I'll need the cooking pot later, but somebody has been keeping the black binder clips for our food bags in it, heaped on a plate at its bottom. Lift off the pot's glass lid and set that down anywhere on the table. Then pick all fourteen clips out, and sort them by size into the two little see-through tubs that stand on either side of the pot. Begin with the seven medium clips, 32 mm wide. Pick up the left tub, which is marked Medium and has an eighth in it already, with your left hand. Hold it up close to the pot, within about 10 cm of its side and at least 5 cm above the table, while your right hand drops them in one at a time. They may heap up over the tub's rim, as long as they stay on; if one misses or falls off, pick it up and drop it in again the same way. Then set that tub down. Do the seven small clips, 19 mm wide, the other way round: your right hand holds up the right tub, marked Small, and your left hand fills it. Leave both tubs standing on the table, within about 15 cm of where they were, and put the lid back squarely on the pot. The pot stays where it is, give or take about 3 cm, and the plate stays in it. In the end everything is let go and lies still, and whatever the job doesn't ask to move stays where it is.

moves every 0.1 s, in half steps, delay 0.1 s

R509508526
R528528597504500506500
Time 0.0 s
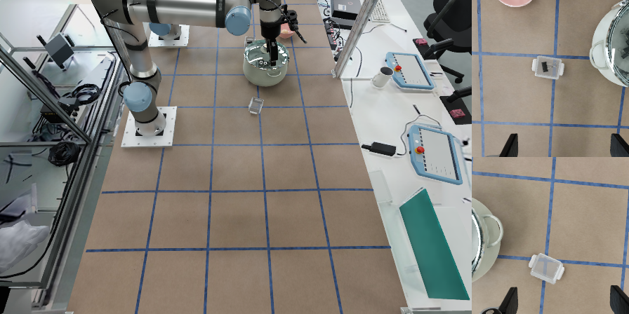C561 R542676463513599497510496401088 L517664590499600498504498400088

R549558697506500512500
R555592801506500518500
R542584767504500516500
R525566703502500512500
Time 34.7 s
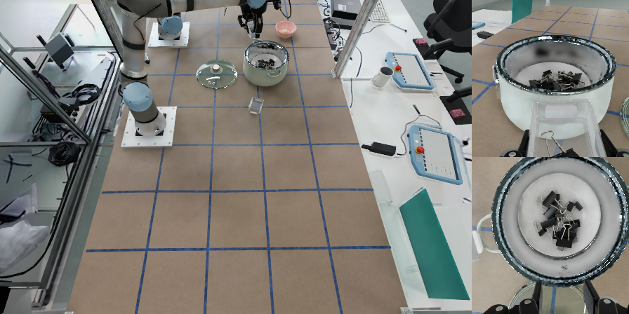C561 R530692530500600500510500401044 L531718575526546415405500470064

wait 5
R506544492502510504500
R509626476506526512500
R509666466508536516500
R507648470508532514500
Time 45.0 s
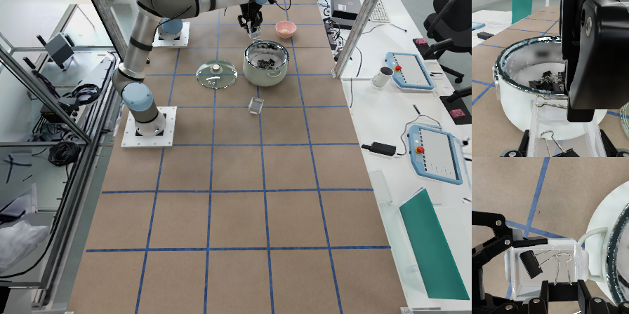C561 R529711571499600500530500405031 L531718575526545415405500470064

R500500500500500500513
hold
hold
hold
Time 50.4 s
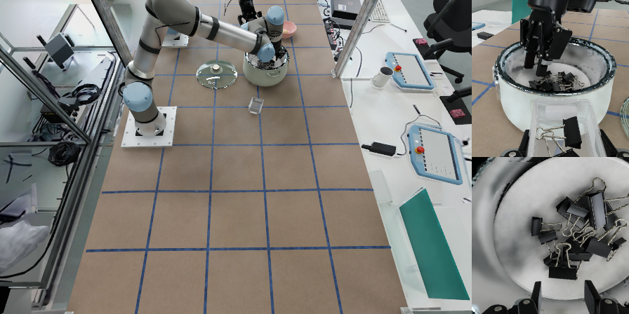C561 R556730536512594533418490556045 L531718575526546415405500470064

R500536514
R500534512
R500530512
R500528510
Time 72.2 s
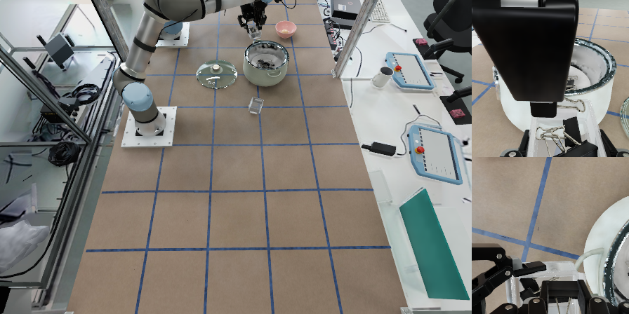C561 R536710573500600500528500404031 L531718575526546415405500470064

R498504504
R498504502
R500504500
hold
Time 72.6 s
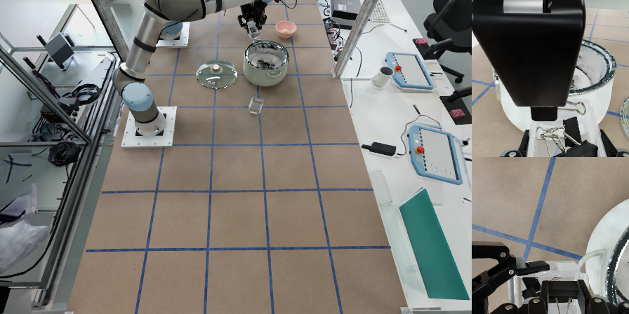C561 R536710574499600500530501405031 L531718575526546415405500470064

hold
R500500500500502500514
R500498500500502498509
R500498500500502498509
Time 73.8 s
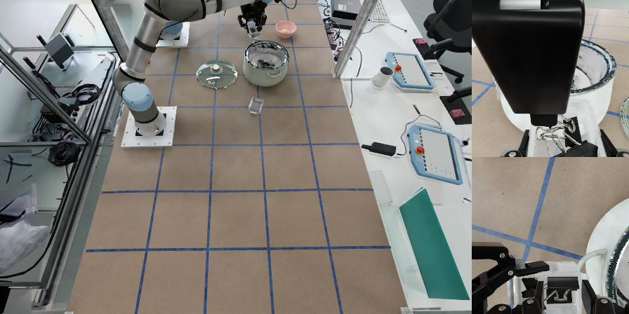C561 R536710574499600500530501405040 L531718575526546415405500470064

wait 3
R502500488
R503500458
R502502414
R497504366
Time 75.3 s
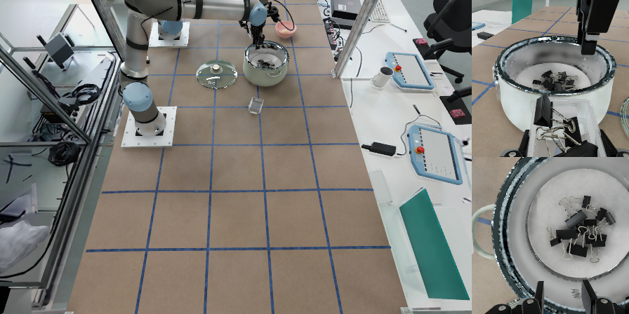C561 R531712534499600501530501405040 L531718575526546415405500470064

R494504486
R496504494
R498502498
hold
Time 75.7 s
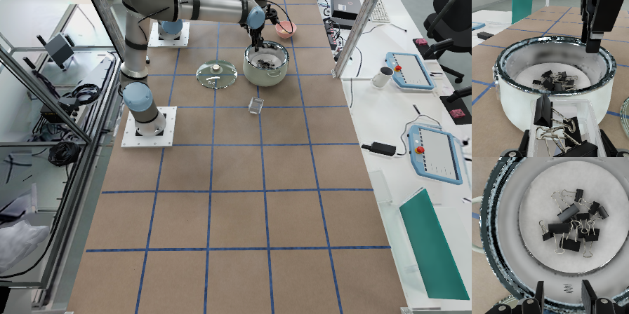C561 R530713532499600501530501405040 L531718575526546415405500470064

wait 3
R504510502
R508520504
R510532504500500500494
R512540504498500500494
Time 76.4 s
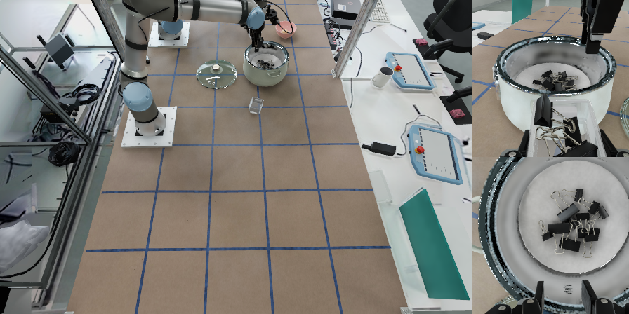C561 R530713532499600501530501405040 L531718575526546415405500470064

R512544504498500500491
R512546504498500500491
R512548504500500500492
R512548504500500500494
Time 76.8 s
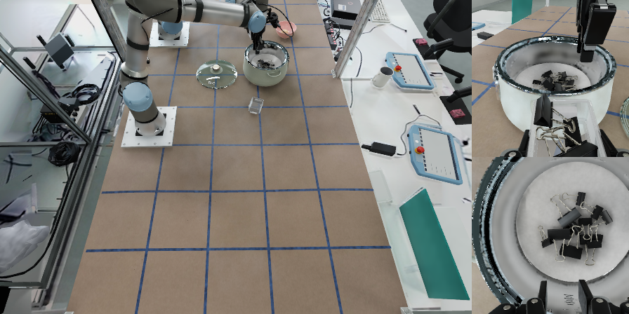C561 R532718532500600500530500405033 L531718575526546415405500470064

R510548504500500500494
R508548502500500500495
R508548502
R506550500
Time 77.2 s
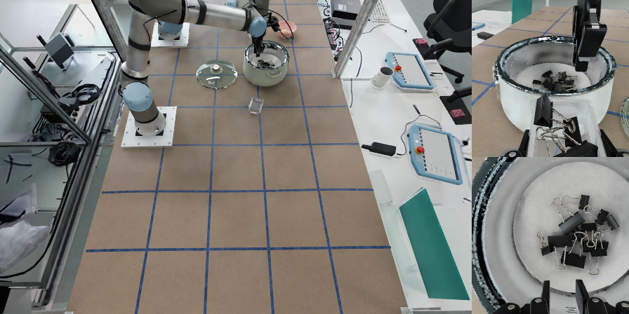C561 R533723533500600500530500405028 L531718575526546415405500470064

R504550500
R502550498
R500546498
R500542498
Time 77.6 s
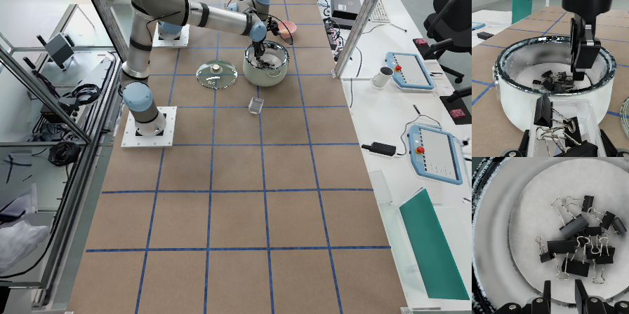C561 R534729533500600500530500405026 L531718575526546415405500470064

R500538498
R500534498
R500532498
R500530498
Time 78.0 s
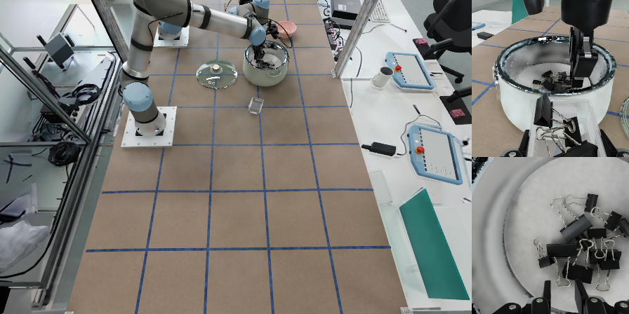C561 R534733533500600500530500405026 L531718575526546415405500470064

R500524498
R500520498
R498514498
R498510498
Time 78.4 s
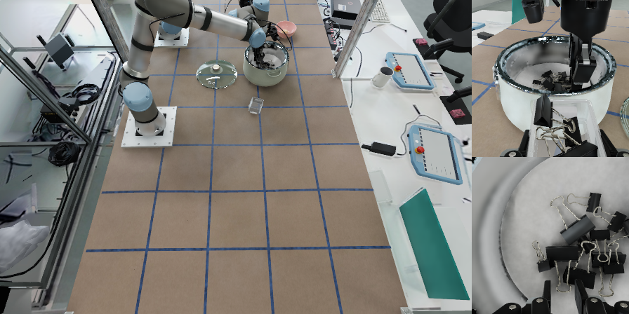C561 R534735533500600500530500405026 L531718575526546415405500470064

R498506498500500500473
R498504498500500500473
R500504500500500500473
hold
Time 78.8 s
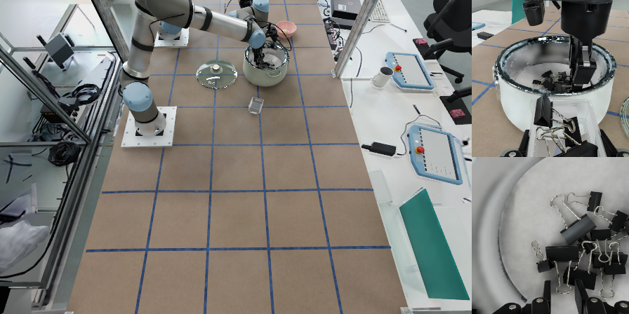C561 R534736533500600500530500405021 L531718575526546415405500470064

R500502500500500500484
R500502500500500502486
R500500500500500502486
R500500500500500502486
hold
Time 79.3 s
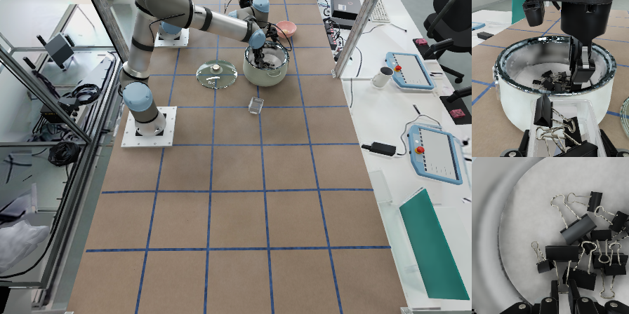C561 R534736533500600500530500405013 L531718575526546415405500470064

hold
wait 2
R500478500
R500454500
R504420506
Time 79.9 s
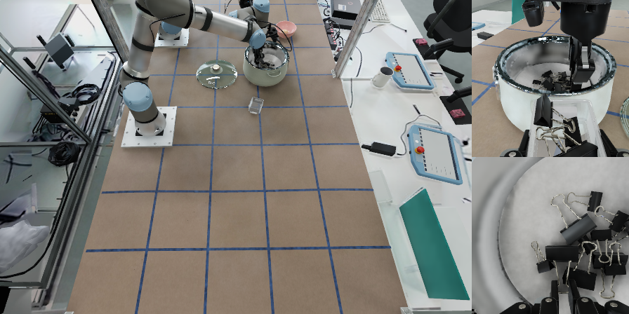C561 R533736533499600500530501405013 L531718575526546415405500470064

R512390512
R527366525
R539350537
R547340547
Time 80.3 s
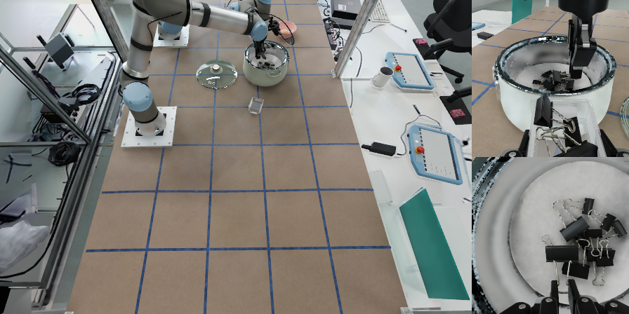C561 R535726534499600500530501405013 L531718575526546415405500470064

R553334553
R541374541
R529414529
R516450518
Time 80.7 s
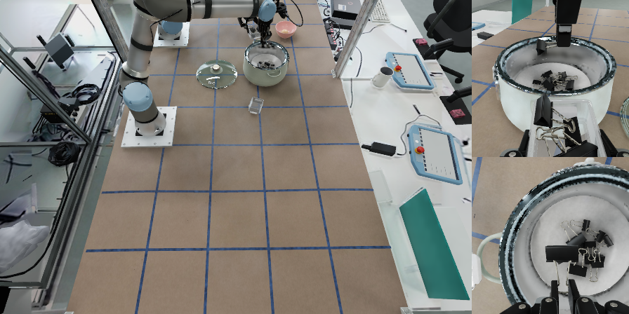C561 R541708539499600500530501405013 L531718575526546415405500470064

R508474510
R502486506
R500492504
R500494502
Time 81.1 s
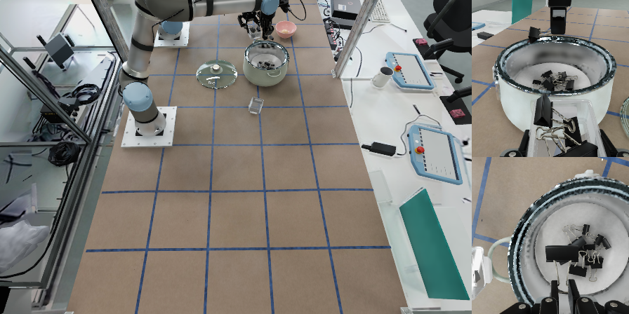C561 R542704541499600500530501405013 L531718575526546415405500470064

hold
hold
hold
hold
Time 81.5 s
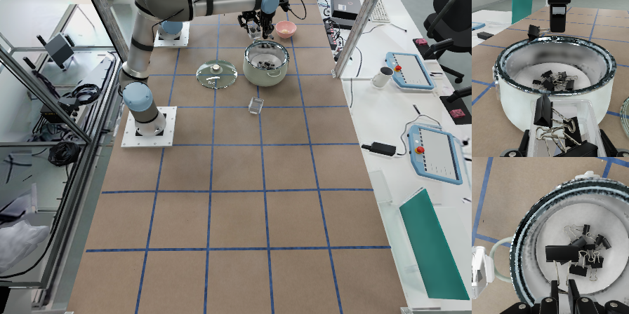C561 R542703541499600500530501405013 L531718575526546415405500470064

hold
R483504544
R441510645
R392518743
R399516722
R391518715
R421512646
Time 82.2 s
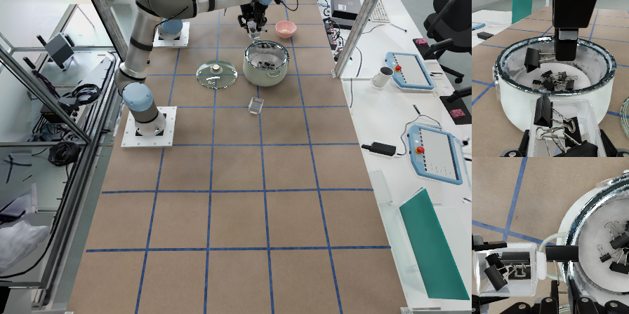C561 R534704562499600500530501405013 L531718575526546415405500470064

R446508593
R469504553
R485502526
R492502512
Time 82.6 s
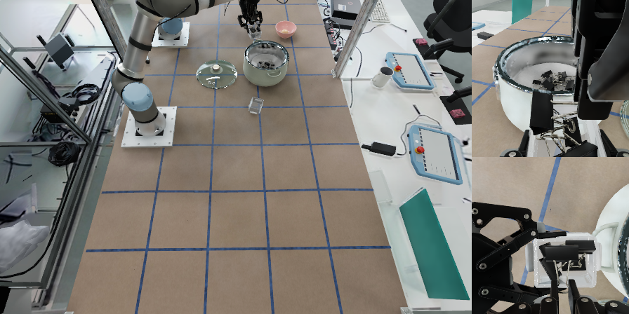C561 R526706576499600500530501405013 L531718575526546415405500470064

R498500504
R500500502
hold
hold
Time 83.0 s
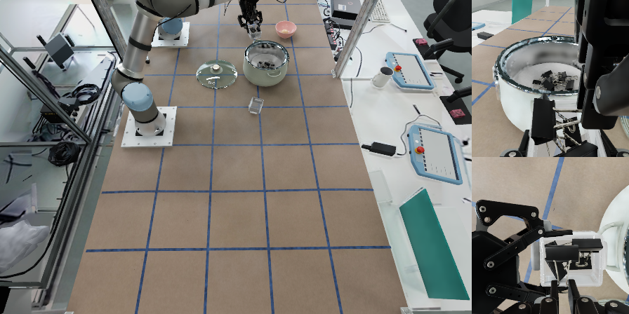C561 R525706578499600500530501405013 L531718575526546415405500470064

hold
R500500498500500500530
R500498498500500500530
R500498498500500500530
R500496498500500500530
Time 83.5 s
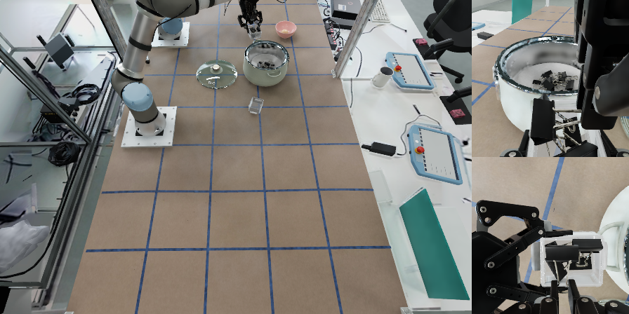C561 R525706578499600500530501405016 L531718575526546415405500470064

R500490498500500500525
R500484498500500500509
R500484500
R500486500
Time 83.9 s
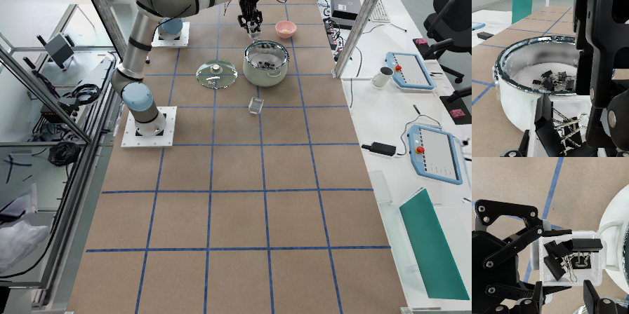C561 R525705577499600500530500405043 L531718575526546415405500470064

R500490500
R500492500
R500494500
R500494500
R500494502
R502496502
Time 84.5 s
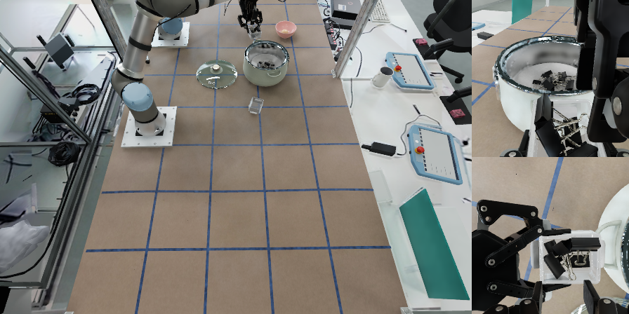C561 R525704577499600500530500405043 L531718575526546415405500470064

hold
hold
hold
hold
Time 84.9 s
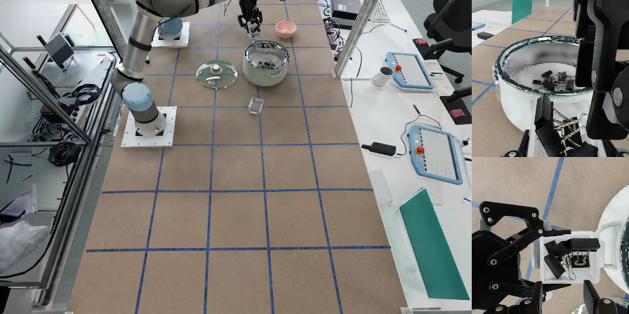C561 R525703577499600500530501405043 L531718575526546415405500470064

hold
R498504500
R498504500
hold
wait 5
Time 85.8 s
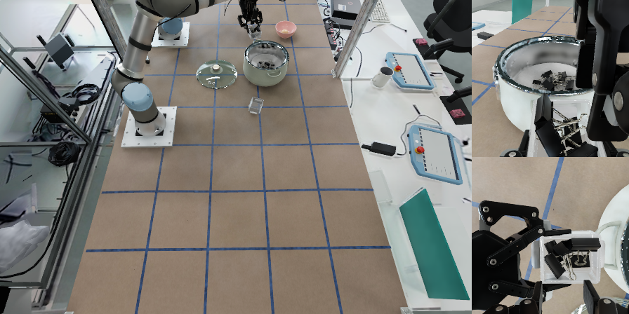C561 R525704577499600500530501405043 L531718575526546415405500470064

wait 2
R509500478500502498500
R526504423500510500500
R544510347500518500500
R555514275500528498500
R543512303500524498500
R533520275500528498500
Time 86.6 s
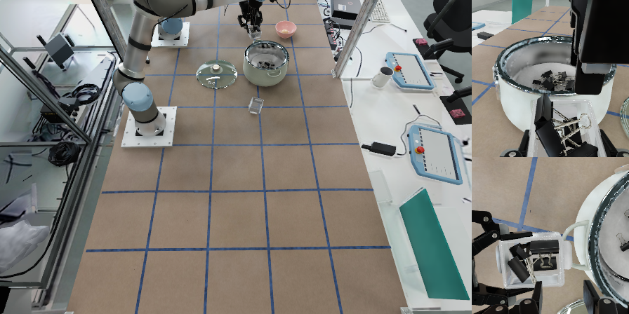C561 R530706563499600500524500403043 L531718575526546415405500470064

R517524282500526500500
R508522308500524500500
R503516358500518500500
R500508412500510500500
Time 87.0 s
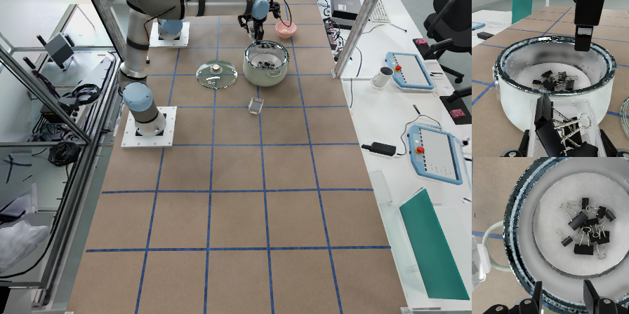C561 R533709538499600500513500401043 L531718575526546415405500470064

R499502452
R499500476
R500498488
R500496494
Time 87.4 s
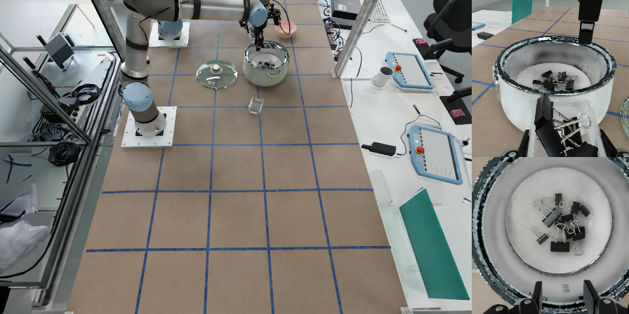C561 R532710530499600500510500400043 L531718575526546415405500470064

R500496498
hold
hold
hold
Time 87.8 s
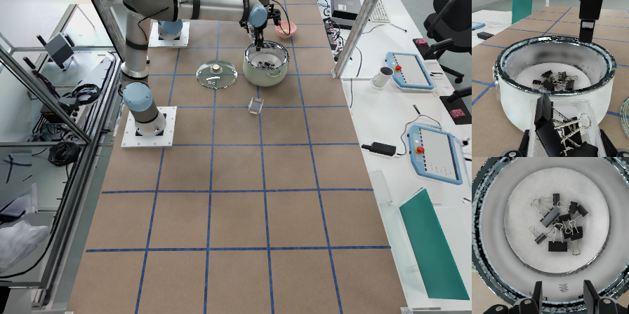C561 R532709529499600500510500400043 L531718575526546415405500470064

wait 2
R502510502
R504522502
R506532502500502500500
R508542502
R508548500
R508550500
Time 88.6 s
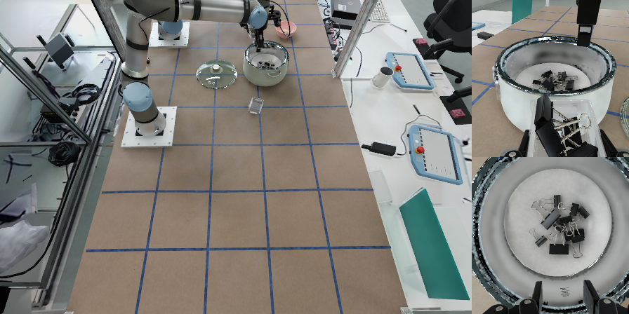C561 R533712529500600500510500400043 L531718575526546415405500470064

R508550500500504500500
R508552500
R508552500
R508552498
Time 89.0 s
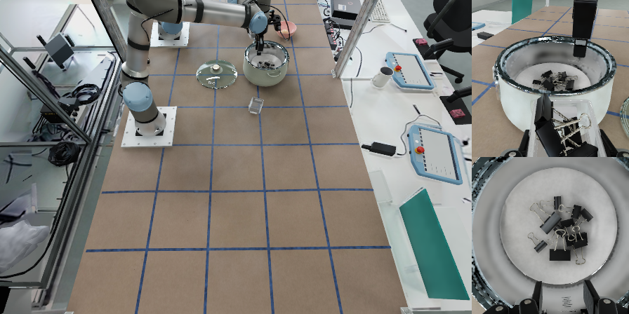C561 R534717529500600500509500400043 L531718575526546415405500470064

R508550498
R508550498
R506550498500502502500
R506552498
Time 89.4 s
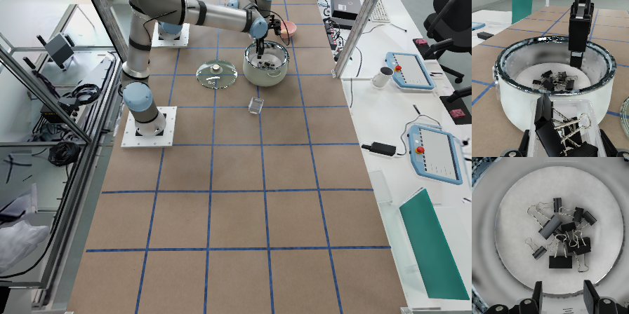C561 R535722529500600500508500400043 L531718575526546415405500470064

R504552498
R502552498
R502552498
R500552500
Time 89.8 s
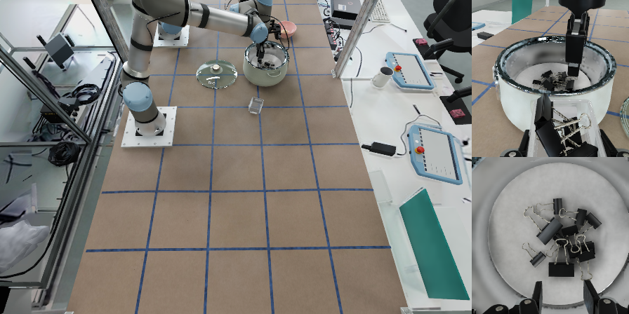C561 R536728529500600500507500400043 L531718575526546415405500470064

R500548500
R500544498
R500538498
R500536498
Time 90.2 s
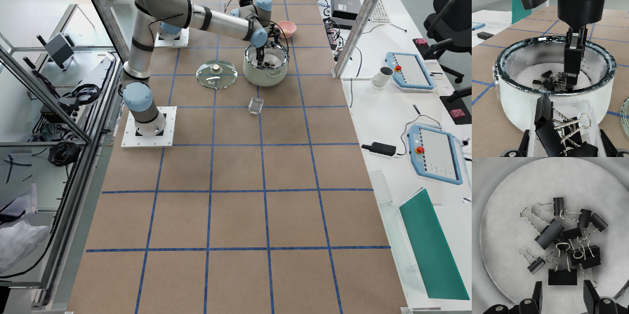C561 R536733529500600500507500400043 L531718575526546415405500470064

R500532498
R498530498
R498526498
R498520498
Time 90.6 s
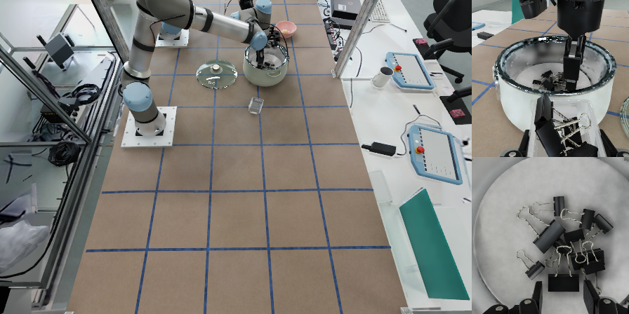C561 R536736529500600500507500400044 L531718575526546415405500470064

R498516498
R498512498
R500508498500502500460
R500508498500502500460
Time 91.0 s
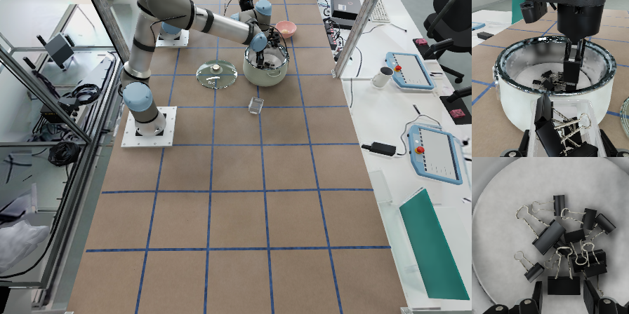C561 R536738529500600500507501400044 L531718575526546415405500470064

R498506498500502500460
R498506498
R496506498498500502467
R494500498498500502468
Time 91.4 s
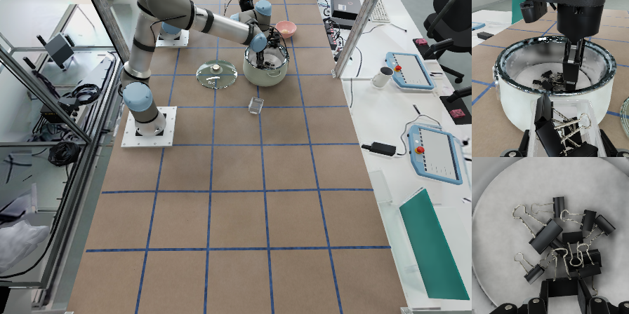C561 R536738530500600501507501400032 L531718575526546415405500470064

R494498498498500502468
R496498498498500502468
hold
hold
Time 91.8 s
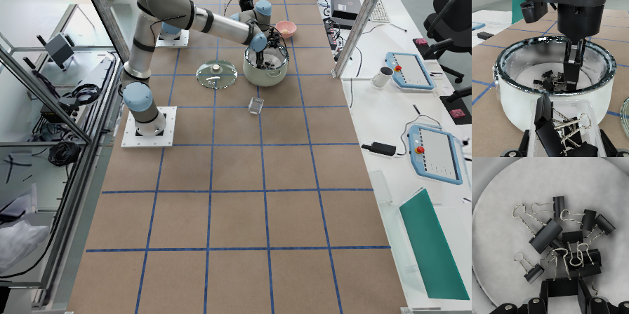C561 R536738529500600500506500400032 L531718575526546415405500470064

hold
hold
R500478500
R500456500
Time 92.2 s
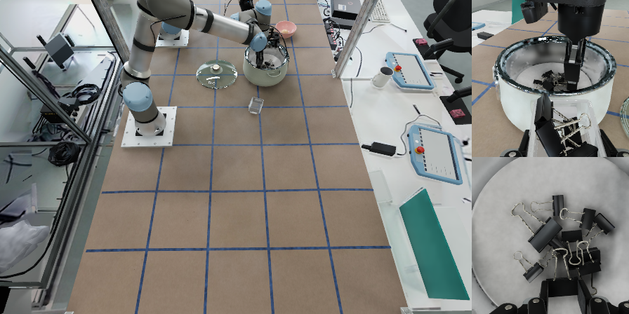C561 R536738529499600500506500400032 L531718575526546415405500470064

R502428506500506498490
R506400512500512498490
R515388526500524498490
R521382538500536498490
